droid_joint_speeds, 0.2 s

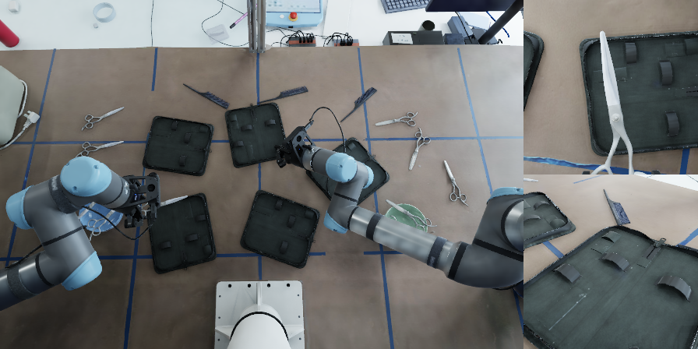R joints 30 -53 62 -15 89 29, 560 -74 18, 49 53 -69, 73 -69 -1, 0. L joints -34 -95 -125 -92 -113 16, 331 331 155, -1 -1 -100, -99 -12 1, 56. Camera 149 1 1041, 29 -1 -96, -3 -100 1

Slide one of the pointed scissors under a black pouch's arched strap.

[0.00, 0.00, 0.00, 0.00, 0.00, 0.00, 1.00, 0.02, -0.15, 0.14, 0.03, 0.03, -0.29, 0.47]
